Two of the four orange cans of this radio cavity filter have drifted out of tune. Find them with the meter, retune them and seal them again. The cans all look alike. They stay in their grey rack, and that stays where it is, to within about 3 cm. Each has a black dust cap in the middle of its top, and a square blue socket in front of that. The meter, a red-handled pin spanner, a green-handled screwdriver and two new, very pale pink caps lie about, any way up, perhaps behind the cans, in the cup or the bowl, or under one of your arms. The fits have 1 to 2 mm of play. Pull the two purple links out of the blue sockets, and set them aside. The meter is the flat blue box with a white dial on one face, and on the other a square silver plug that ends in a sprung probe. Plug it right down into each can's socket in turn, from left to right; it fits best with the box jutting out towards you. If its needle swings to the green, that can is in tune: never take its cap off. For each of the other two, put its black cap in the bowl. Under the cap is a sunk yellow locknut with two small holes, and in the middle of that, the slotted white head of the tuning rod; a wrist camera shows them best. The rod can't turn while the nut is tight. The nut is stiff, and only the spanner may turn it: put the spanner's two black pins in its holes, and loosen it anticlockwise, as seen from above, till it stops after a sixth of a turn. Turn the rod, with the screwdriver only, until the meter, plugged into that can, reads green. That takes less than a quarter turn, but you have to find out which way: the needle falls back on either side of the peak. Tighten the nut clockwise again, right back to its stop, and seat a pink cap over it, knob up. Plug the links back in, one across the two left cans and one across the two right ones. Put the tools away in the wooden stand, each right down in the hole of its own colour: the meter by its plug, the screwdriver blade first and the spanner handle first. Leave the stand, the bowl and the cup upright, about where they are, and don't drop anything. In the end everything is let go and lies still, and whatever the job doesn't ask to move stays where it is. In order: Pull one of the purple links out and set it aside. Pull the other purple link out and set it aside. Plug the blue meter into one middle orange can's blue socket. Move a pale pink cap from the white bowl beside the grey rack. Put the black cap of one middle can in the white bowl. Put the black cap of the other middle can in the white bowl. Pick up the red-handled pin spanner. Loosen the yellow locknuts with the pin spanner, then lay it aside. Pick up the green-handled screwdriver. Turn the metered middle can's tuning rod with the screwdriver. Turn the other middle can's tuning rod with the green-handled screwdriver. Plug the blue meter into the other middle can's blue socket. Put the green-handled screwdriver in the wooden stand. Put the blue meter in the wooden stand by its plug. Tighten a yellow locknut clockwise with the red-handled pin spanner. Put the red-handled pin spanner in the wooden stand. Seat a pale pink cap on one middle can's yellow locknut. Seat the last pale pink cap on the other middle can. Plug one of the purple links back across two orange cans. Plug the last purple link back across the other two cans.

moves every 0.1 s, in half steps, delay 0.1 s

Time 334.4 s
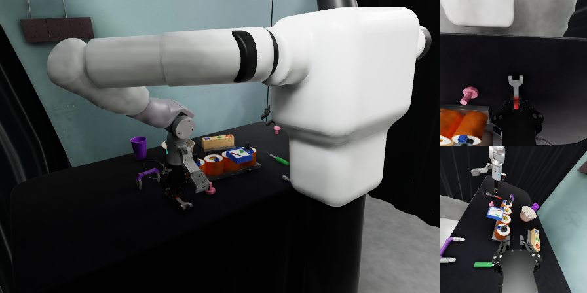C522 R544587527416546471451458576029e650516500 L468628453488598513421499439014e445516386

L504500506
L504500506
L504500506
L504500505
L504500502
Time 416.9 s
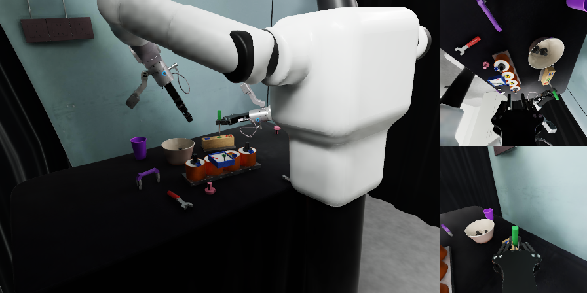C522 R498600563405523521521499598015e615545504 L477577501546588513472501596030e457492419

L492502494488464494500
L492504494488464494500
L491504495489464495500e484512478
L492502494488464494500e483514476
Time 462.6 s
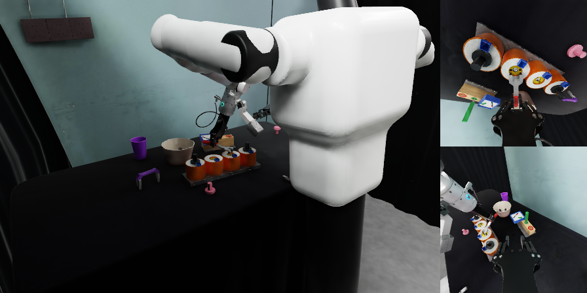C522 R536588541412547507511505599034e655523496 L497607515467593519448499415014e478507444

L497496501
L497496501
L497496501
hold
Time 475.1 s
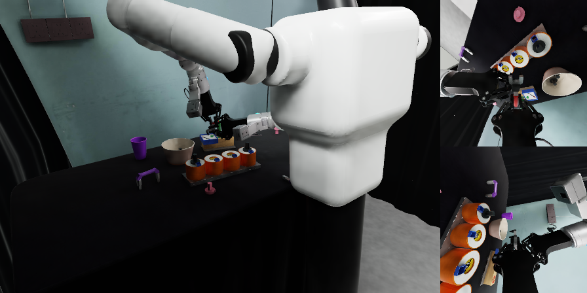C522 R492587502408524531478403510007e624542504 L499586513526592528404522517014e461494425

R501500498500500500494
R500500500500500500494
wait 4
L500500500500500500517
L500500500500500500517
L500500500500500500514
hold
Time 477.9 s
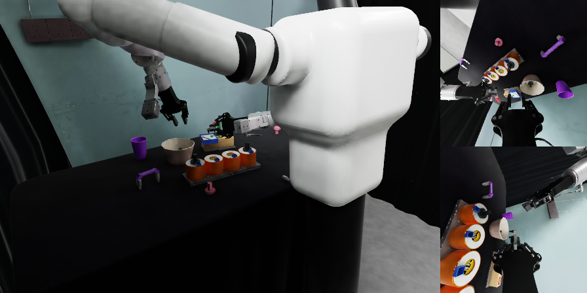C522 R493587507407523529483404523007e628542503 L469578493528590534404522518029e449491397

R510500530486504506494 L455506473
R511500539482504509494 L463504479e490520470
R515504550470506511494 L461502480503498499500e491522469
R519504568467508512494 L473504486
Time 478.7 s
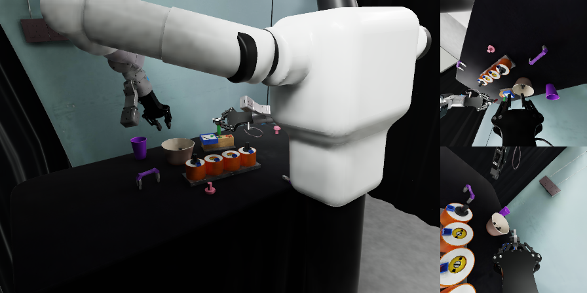C522 R497587526405520526500422562007e634543501 L458579486528589537404523517029e447495388

R518502565467508512494
R519504564465508511494
R518504561465506511494
R517504563465506511494
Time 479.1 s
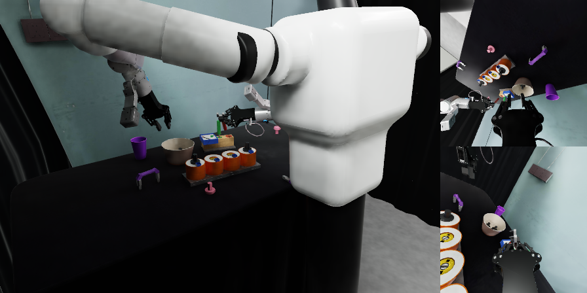C522 R501587538405518525510442581007e634543501 L458579486528589537404523517029e447495388

R516502562465506511494
R516502562466506510494
R517504560466504510494
R515502559467504512494
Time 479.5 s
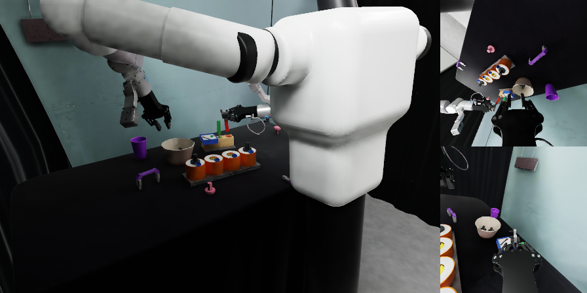C522 R504588550404517523516466593007e633545501 L458579486528589537404523517029e447495388

R513502554470506510494e482518495
R510504537479504505494
R508504529484502505494
R506506528484502505494
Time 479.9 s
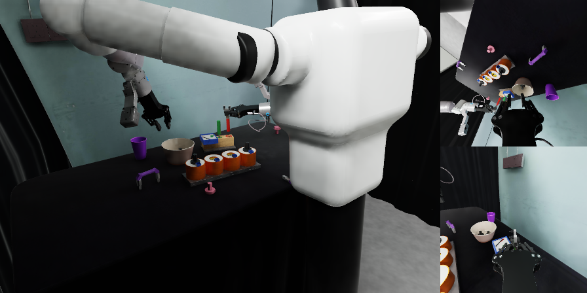C522 R507588559404515522520486597007e630547500 L458579486528589537404523517029e447495388

R507506526487504504494
R505504521489502504494
R503504515490502502494
R502508510495502502494
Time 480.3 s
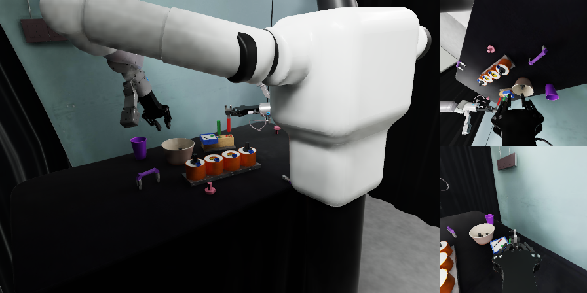C522 R508589564404514522522496597007e627548500 L458579486528589537404523517029e447495388

R500510504
R501516503
R500514500
R500508500
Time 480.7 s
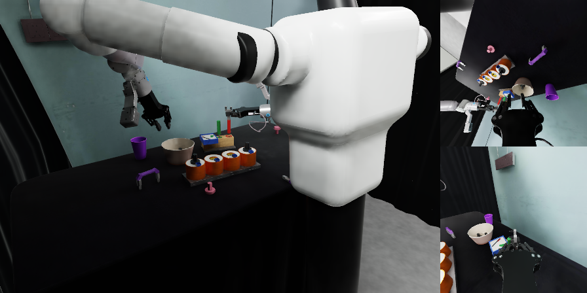C522 R508591565404514523522497597007e626549500 L458579486528589537404523517029e447495388

hold
hold
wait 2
R499504497497500501494
R499508497495500502494
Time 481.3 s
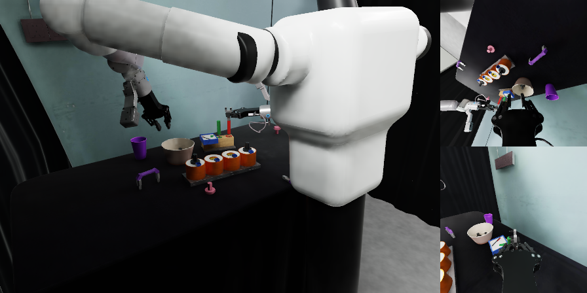C522 R508592565404514523522498597007e625550500 L458579486528589537404523517029e447495388

R499514497
R500516500
R500522500
R500526500
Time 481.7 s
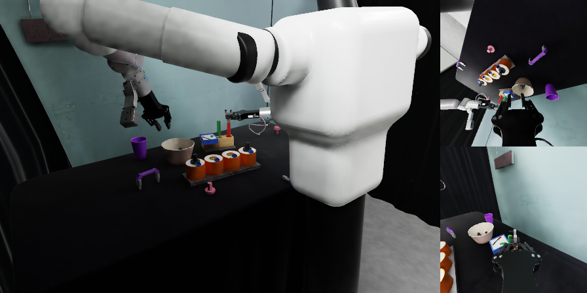C522 R508594565403514522522499597007e624551500 L458579486528589537404523517029e447495388

R500520500
R501516498
R501516498
R501518498
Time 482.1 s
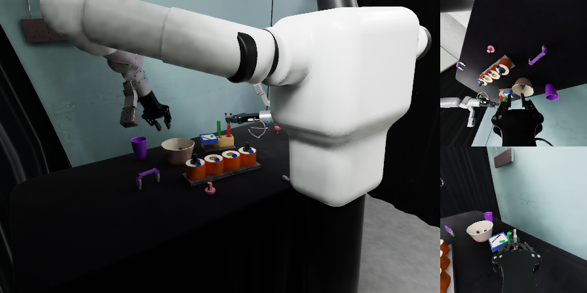C522 R508598565403513522523500597007e622552499 L458579486528589537404523517029e447495388

R500516500
R500514500
R500514500
R500510500
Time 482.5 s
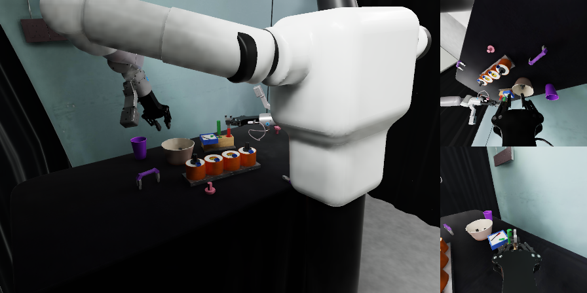C522 R508601565403514522523500597007e620553498 L458579486528589537404523517029e447495388

R500504500
R499502497
hold
R500500500500500500521
R500500500501500498521
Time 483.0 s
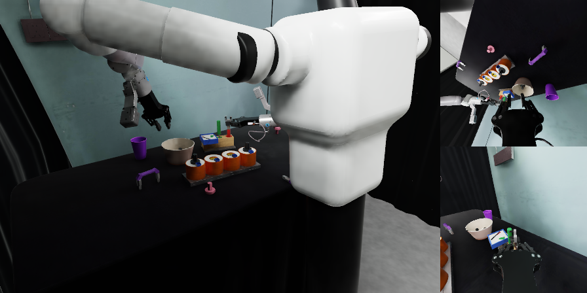C522 R508601565403514522522500597010e619554498 L458579486528589537404523517029e447495388

R500500500501500498516
hold
hold
hold
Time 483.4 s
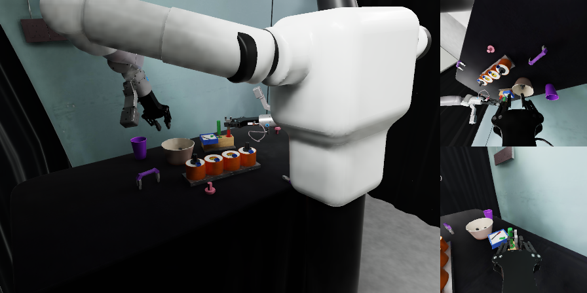C522 R508602564404514522522499597026e620554498 L458579486528589537404523517029e447495388

hold
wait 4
R513498497 L522518489494498504500
R526496493 L541534476487494507500
R535498493 L558542469485494508500
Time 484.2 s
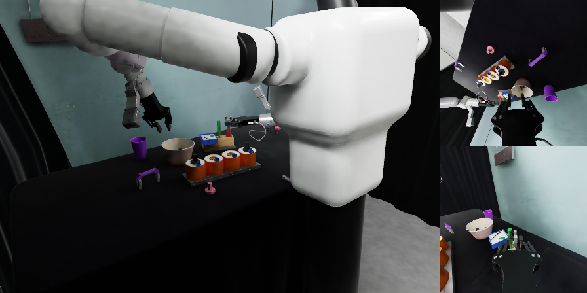C522 R510601564404514522522499597026e622553498 L461583484524591534403521513029e447495388

R536498491 L558542469484494510500
R535496493 L558544469482494509500
R525498495 L542530479488498505500
R517498497 L540530478488498505500
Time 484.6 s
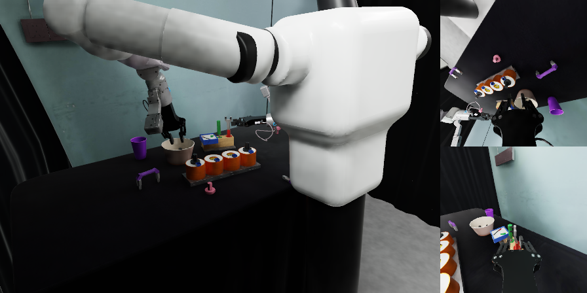C522 R516600563404515522522499597026e629552498 L471590479518595526402517506029e447495391

R513498497 L548538473485494508500
R514498498 L559544467482494509500
R511500496 L540530478487498507500
R504500497 L540530478489498508500e503512529
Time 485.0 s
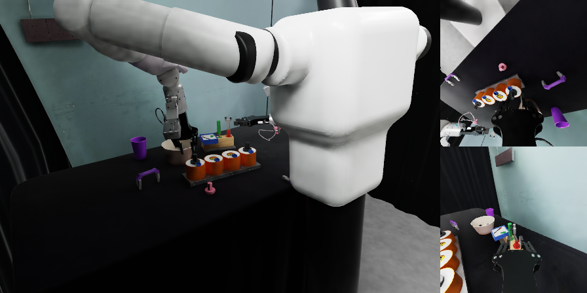C522 R518600562404515522522499598026e631551497 L478597475512598518401512499029e448495397

L547538474487494509500e503518538
L562544466483496507500
L542530479488498505500
L532532481491498504500
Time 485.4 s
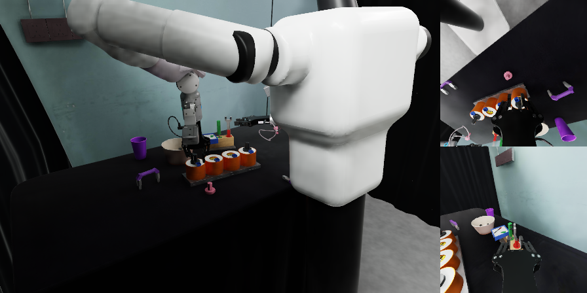C522 R519600562404515522522499597026e631551497 L488604469506600508400506494029e450498405

L530536481490496506500e506528532
L533538479488498505500e506532532
L532530485492498503500
L521522490495498502500
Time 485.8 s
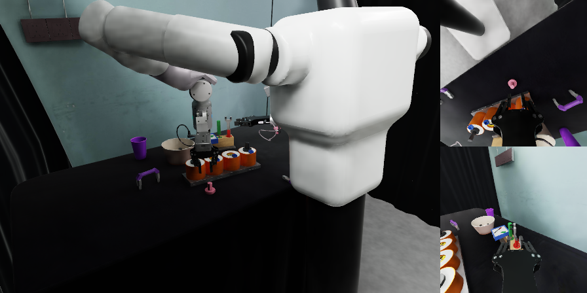C522 R519600562404514522522499597026e631551497 L492611466502600503401502490029e451501410

L513514493
L505514496
L501516498
L501518498e498522504
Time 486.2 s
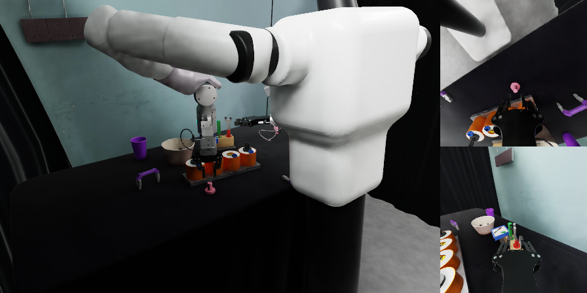C522 R519600562404514522522499597026e631551497 L495614465501600501401501489029e452503413

L503516499e499524502
L503514499
L501514498
L501510498
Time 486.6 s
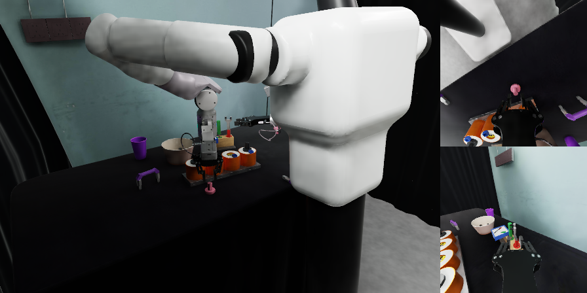C522 R519600562404514522522499597026e631551497 L495617465501600501401501489029e451506413

L503504499
hold
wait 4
L500512500
L500520500499500502500
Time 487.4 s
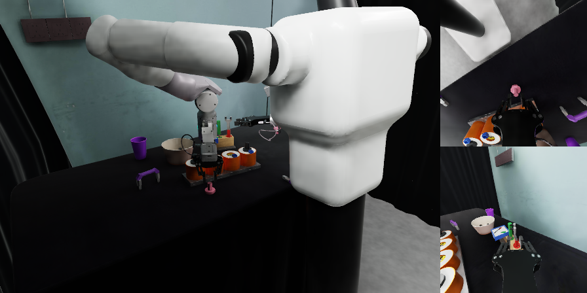C522 R519600562404514522522499597026e631551497 L495618465501600501401501490029e452507414

L501522498
L500518500
L500516500
L500516500
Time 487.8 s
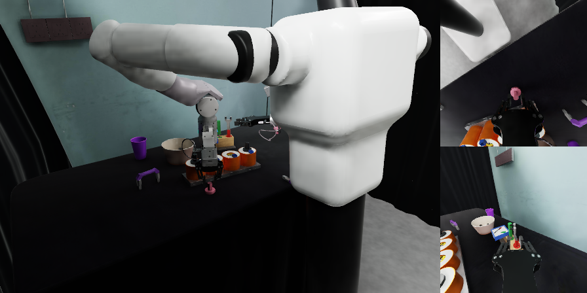C522 R519600562404514522522499597026e631551497 L495622465500600501401501490029e452510415

L501516498e499520497
L501514498e497520496
L501508498
hold
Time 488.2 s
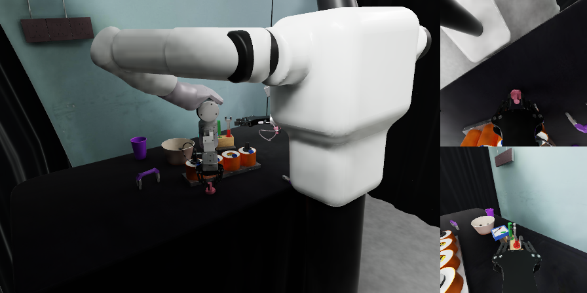C522 R519600562404514522522499597026e631551497 L495625465501600501401501490029e452513415

hold
L497500501502500501470
L497500501502500501470
L501500498500500500482
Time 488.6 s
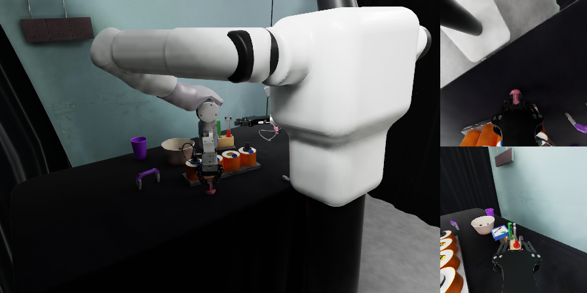C522 R519600562404514522522499597026e631551497 L495625465500600501401500490015e452513415

L503498499500500500486
L502498501500500500486
L500500500500500500486
hold
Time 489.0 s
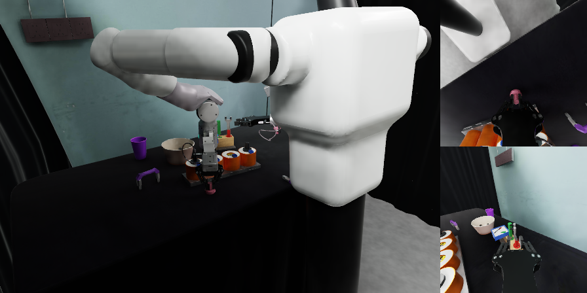C522 R519600562404514522522499597026e631551497 L495625465500600501401500489015e452512415

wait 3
L500478500
L500454500
L500428513502498501490
L501414525502494501490
L502412557502484501490
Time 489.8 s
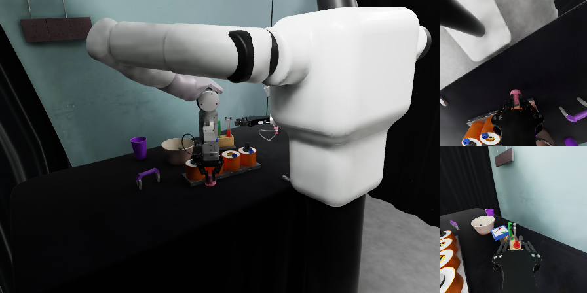C522 R519600562404514522522499597026e631551497 L496613466501600500401501486015e452506415

L503418582502476501490
L503442591504474502490
L503464582501476503490
L502476571499478502490
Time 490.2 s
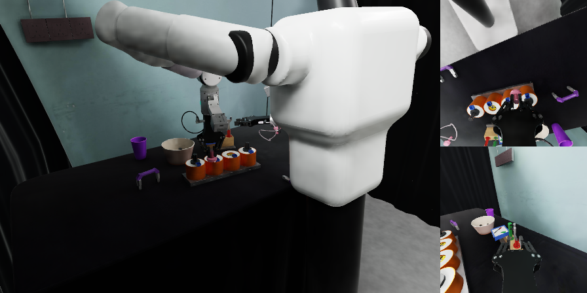C522 R519600562404514522522499597026e631551497 L497602480501600500404501471015e456500420

L501482552502486501490
L500502540502488501490
L502516537502488501490
L504518531500490500490e525502531
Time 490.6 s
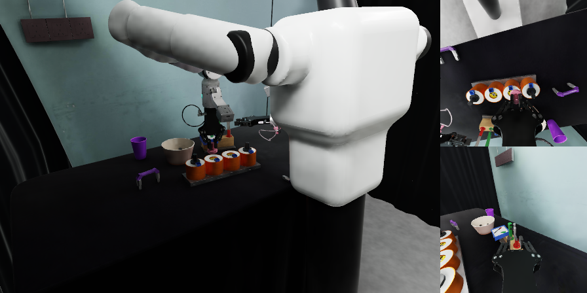C522 R519600562404514522522499597026e631551497 L497600490500600500408500460015e460500427

L505514525500492500490e522496527
L499510524499492502490
L499510520500494500490
L499508511
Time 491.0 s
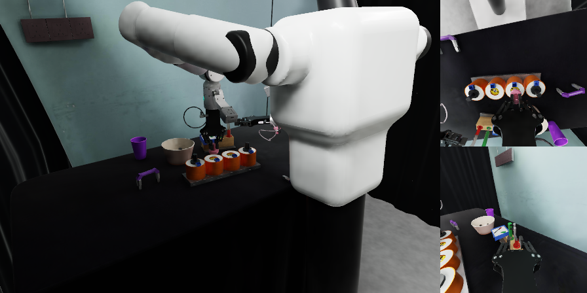C522 R519600562404514522522499597026e631551497 L498603495500600500411500455015e464501431

L501510503
L501514503
L500516500
L500516500e507500508
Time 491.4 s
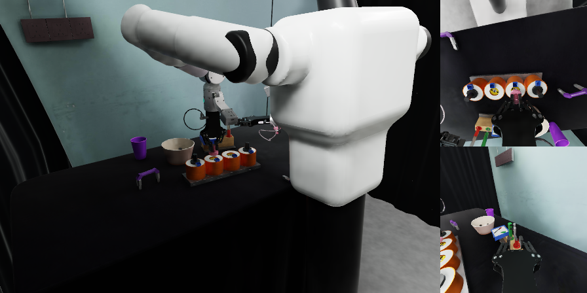C522 R519600562404514522522499597026e631551497 L498605496500600500411500455015e465502432

L500510500e508496506
hold
hold
hold
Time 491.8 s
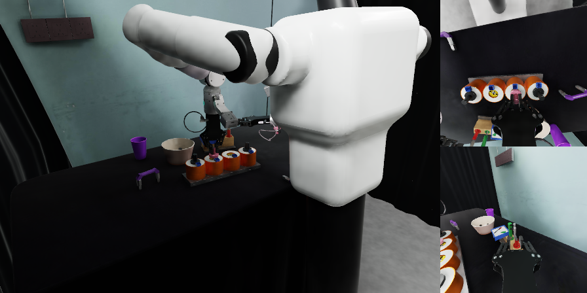C522 R519600562404514522522499597026e631551497 L498606496500600500411500455015e465502433

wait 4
L499504502492500498490
L501506503487500495490
L499506502490500497490
L498504499
L499506497
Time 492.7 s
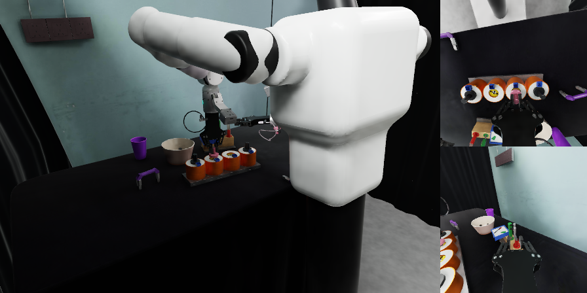C522 R519600562404514522522499597026e631551497 L498607497502600494411499454015e468503436

L500508496
L500512496
L502514496
L502512496
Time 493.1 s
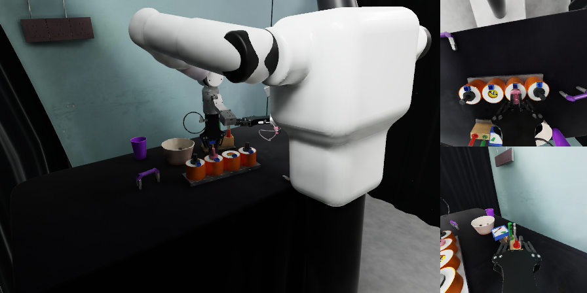C522 R519600562404514522522499597026e631551497 L497608496502600494411499454015e468504436

L501508498
L501504498
L501504498
L501504498
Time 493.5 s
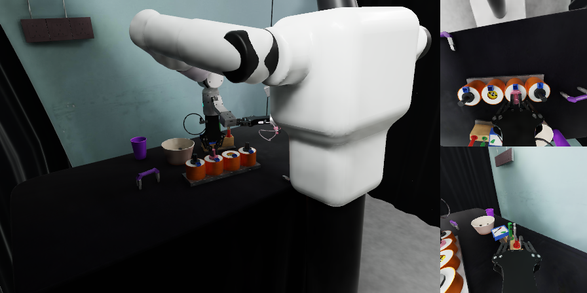C522 R519600562404514522522499597026e631551497 L498609496502600494411499454015e468505436

L501504498
L501504498
L501504498
L501504498
L501504498
L502504496
L502504496
L500504496
L500504496
L502504496
L502504496500500500516
L502504496500500500516
L500502496500500500513
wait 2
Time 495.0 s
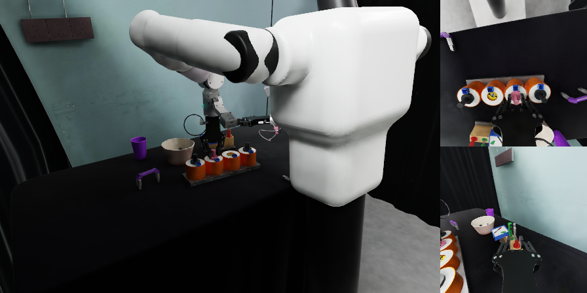C522 R519600562404514522522499597026e632551497 L498610496502600494411499454029e468505436

hold
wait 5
R515502510494504495525 L501482503
R528506519490508488525 L500466504
R547506535485514481515 L491448500
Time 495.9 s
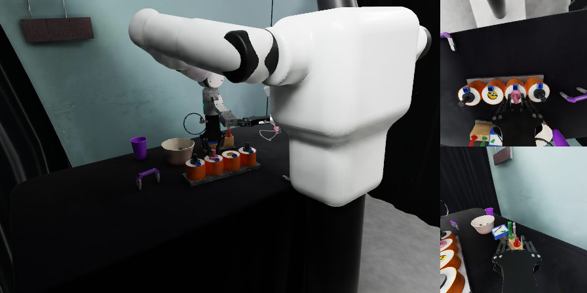C522 R520601563404518523524502597042e633550497 L498607496502600494411499454029e467504435

R555506542480518477500 L483440494
R551500537485516481500 L463454481
R541498530488512485500 L447472468
R538500526488512485500 L438482459e471472456
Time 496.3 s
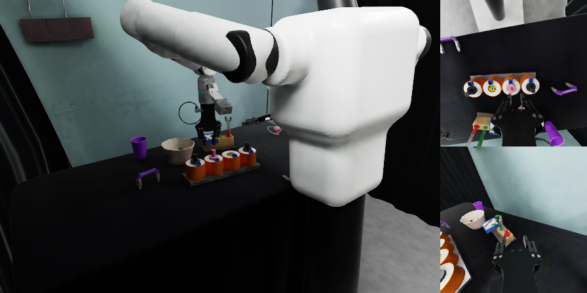C522 R530603569411535530536510593050e639545498 L493598494502600494411499454029e464498431

R524496519496508491500 L463488475e486476475
R524496519496508491500 L461488476
R533504523490512488500 L452486467
R540500532489516486500 L438482459
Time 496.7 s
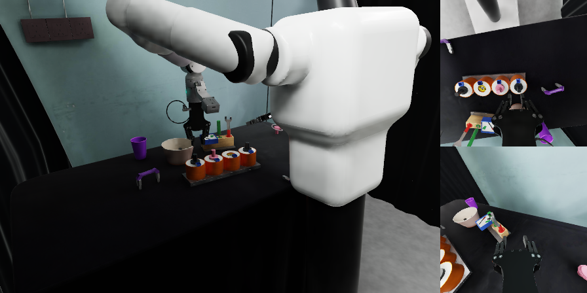C522 R536604573417545534543513589050e642541498 L483595487502600494411499454029e460494424

R524498519496510491500 L463488475
R522494518495508493500 L463488475
R533502523490514488500 L453486465
R540500532491518487500 L438482459
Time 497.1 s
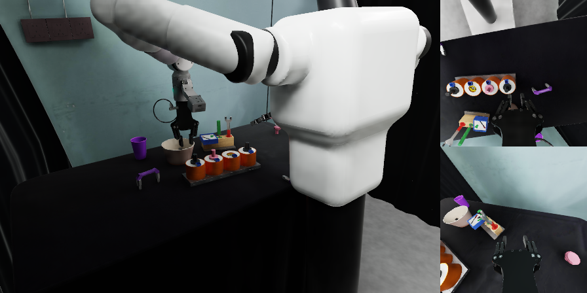C522 R542606577424554537552515584050e644539499 L474592481502600494411499454029e455492416

R522496518497510492500 L463488475
R532498525495512488500 L473492482
R550506534487522482500 L472492479
R560502546486528479500 L478494486
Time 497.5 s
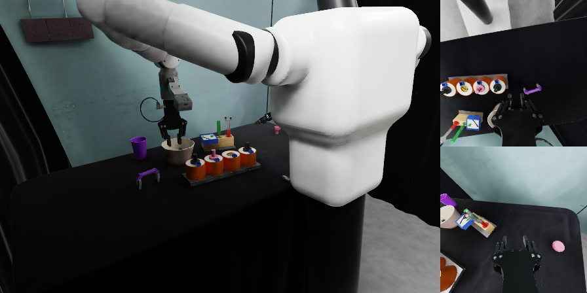C522 R549607581434563541562514577050e644537499 L466590476502600494411499454029e453491409

R559500543488526480500 L494498495
R556500544489526481500
R554502543492528480500e481508506
R553504541494528481500e477512506
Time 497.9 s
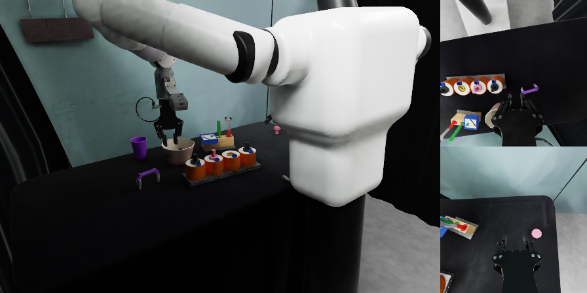C522 R562609590454576546578510561050e642536501 L464589475502600494411499454029e452491407

R547506535492526485500
R531506523494518490500
R517504524499514493500
R518512522497512492500
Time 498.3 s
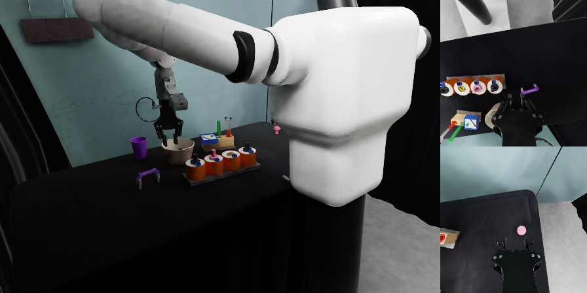C522 R571611597472582549589503546050e637537502 L464589475502600494411499454029e452491407

R518512522496510494500
R514508521498510495500
R510504512500506496500
R499506506
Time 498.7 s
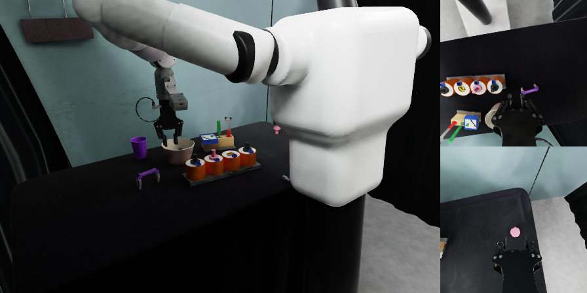C522 R574613600478584549591500541050e633538504 L464589475502600494411499454029e452491407

R498510508
R498512508
R498510508
R497510510
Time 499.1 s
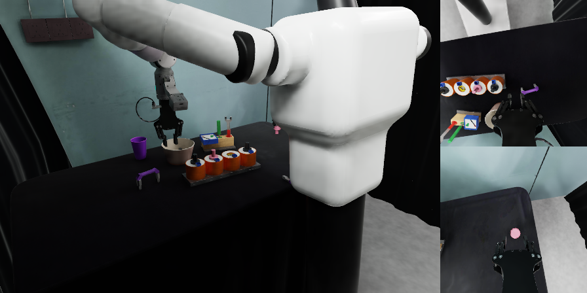C522 R574615601478584549591500541050e631539504 L464589475502600494411499454029e452491407

R497510510
R499504506
hold
hold
